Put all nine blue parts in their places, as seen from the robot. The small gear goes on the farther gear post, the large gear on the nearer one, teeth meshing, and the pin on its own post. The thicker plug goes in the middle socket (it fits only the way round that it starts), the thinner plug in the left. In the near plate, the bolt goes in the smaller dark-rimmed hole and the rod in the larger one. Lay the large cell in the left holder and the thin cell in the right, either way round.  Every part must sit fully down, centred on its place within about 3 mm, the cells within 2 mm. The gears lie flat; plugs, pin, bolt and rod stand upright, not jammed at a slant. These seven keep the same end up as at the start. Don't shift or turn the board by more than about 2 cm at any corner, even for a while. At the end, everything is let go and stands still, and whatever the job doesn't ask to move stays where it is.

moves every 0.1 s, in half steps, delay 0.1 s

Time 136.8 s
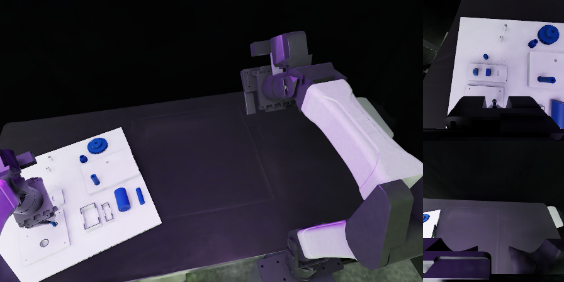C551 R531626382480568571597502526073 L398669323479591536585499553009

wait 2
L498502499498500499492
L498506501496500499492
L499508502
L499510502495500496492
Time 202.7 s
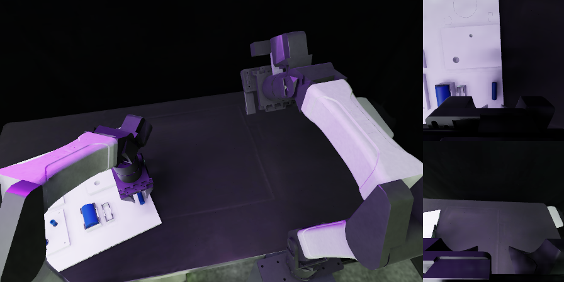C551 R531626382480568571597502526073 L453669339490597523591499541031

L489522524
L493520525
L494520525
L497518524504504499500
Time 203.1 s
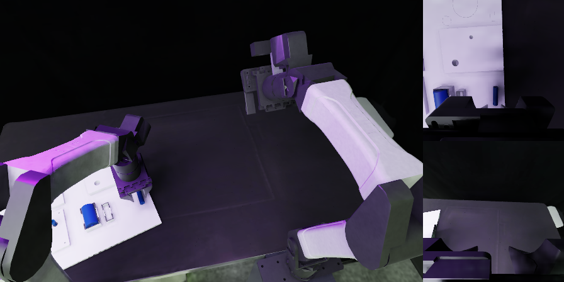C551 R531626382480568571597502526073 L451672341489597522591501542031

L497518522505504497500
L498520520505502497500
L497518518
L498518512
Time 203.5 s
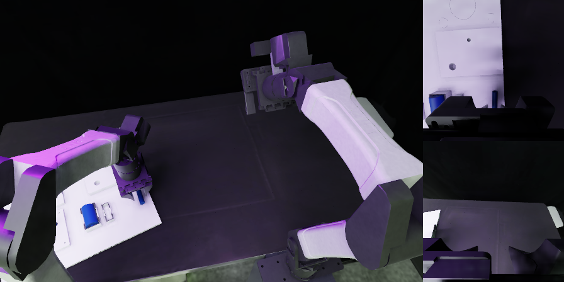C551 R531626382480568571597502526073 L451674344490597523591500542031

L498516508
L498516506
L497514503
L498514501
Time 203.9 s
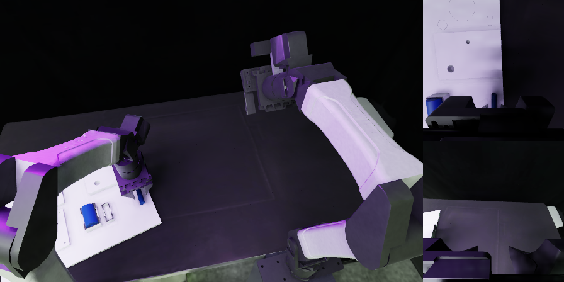C551 R531626382480568571597502526073 L451675345490596524591499542031

L498512499
L498512499
L498512499
L499512498
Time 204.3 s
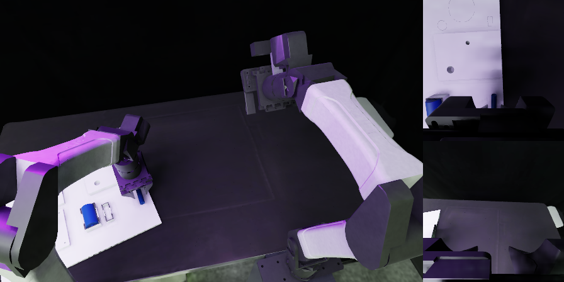C551 R531626382480568571597502526073 L451675345490596525591499542031

L499512496
L500508494
L501504496
hold
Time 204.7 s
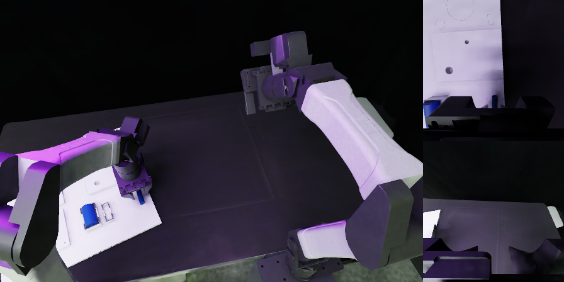C551 R531626382480568571597502526073 L450676345490597524591499541031

hold
hold
L500498500500500500475
L500500500500500500475
L500500500500500500487
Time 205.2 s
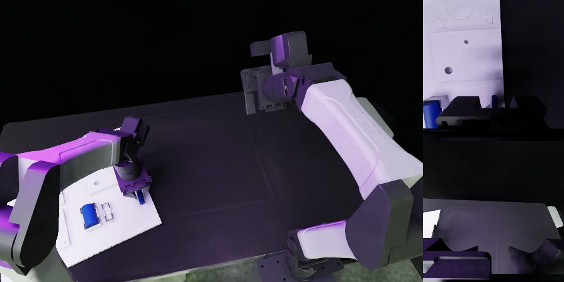C551 R531626382480568571597502526073 L450676345490597524591499541011

L500500500500500500495
L500500500500500500495
L500500500500500500495
L501484504502500501490
L501468511504500499490
L501452504502500501490
L498438499500500500490
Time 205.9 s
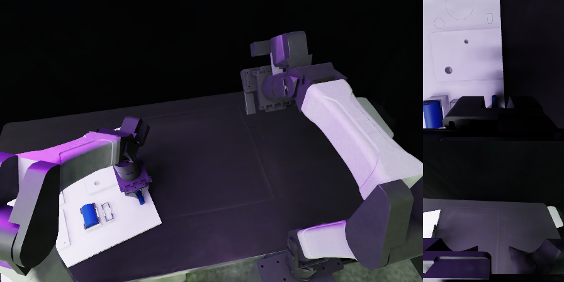C551 R531626382480568571597502526073 L450675345490597523591499541011

L490426493
L481418486
L461426471500498500490
L446440463499496498490
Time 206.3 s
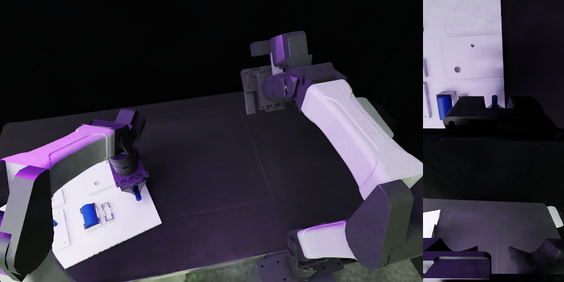C551 R531626382480568571597502526073 L448667344490597523591499542011

L433458453496494499490
L429476443496496499490
L447488447494500498490
L462504453494502498490
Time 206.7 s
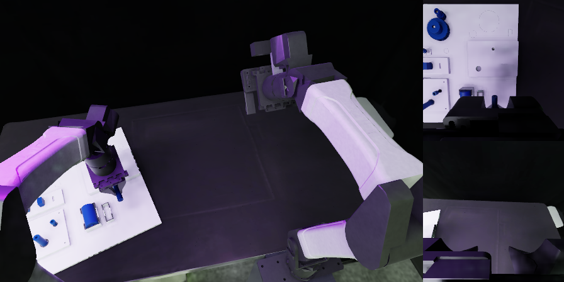C551 R531626382480568571597502526073 L436664337489597522588499547011

L472510469
L475516474
L475512484502502499490
L482502497506502500490
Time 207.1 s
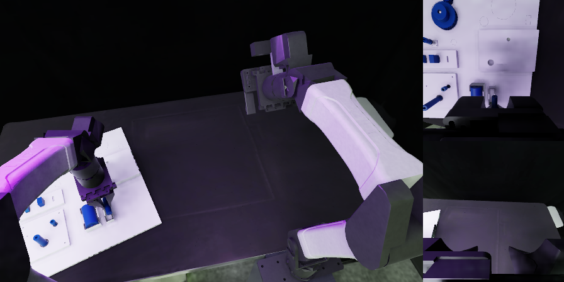C551 R531626382480568571597502526073 L432668331490598516588501547011

L492500506509502498490
L500502508509502498490
L500504506508502500490
L500506506508502500490
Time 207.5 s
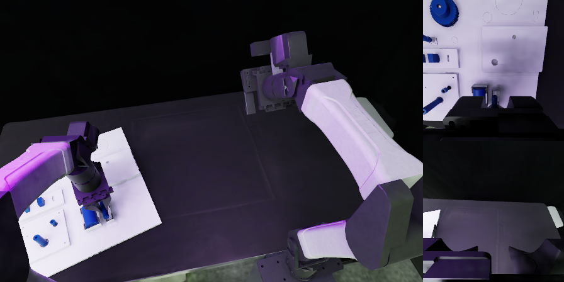C551 R531626382480568571597502526073 L431670331491598516588500547011

L500504508508502500490
L500502508508502500490
L499502510508500500490
L500500508506500500490
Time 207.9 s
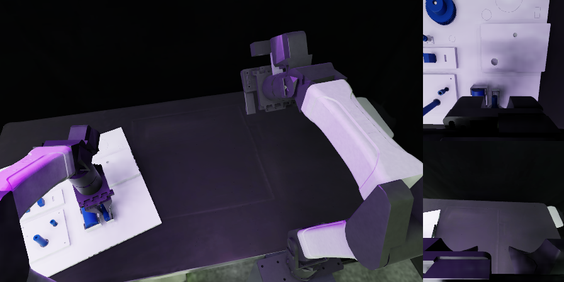C551 R531626382480568571597502526073 L431672331491598518589500546011

L500496506
L500494506
L500494506
L501494504
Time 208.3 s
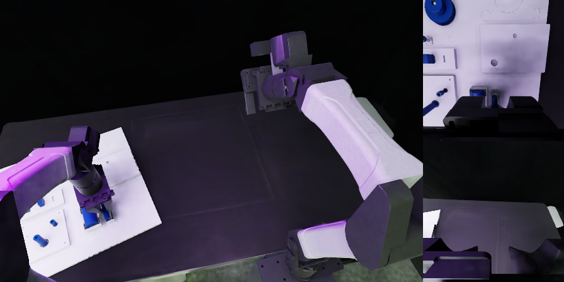C551 R531626382480568571597502526073 L430672331491598519588499547011

L499494504
L499494504
L499494504
L501494502
L501494502
L499494502
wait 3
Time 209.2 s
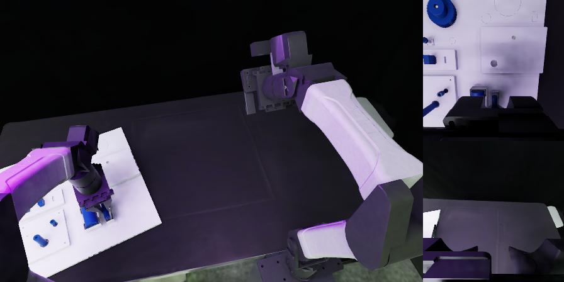C551 R531626382480568571597502526073 L430672332491598520588499547011

hold
L502504501498498499490
L502508501496494499490
L502512501494494498490
L502516501492494498490
L501518502492498500490
L500518506492500500490
L500514508
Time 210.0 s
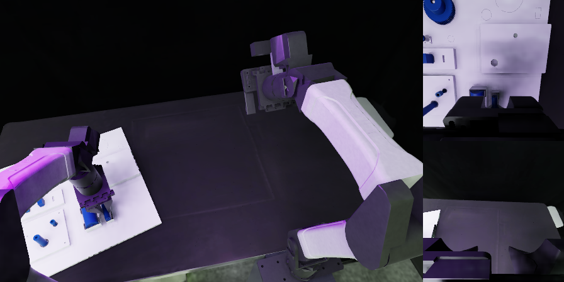C551 R531626382480568571597502526073 L431673331491598517588500547011

L500508508
L498506508
L498506508
L498506508
L498508508
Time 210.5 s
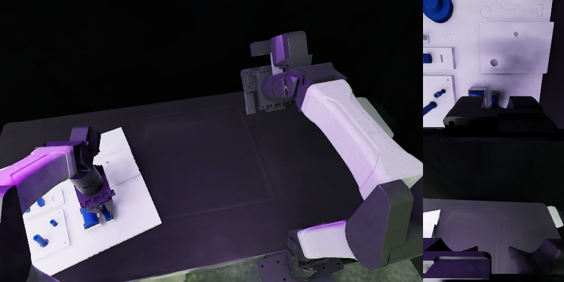C551 R531626382480568571597502526073 L431674331492598516588500547011

L498506506
L499506504
hold
hold
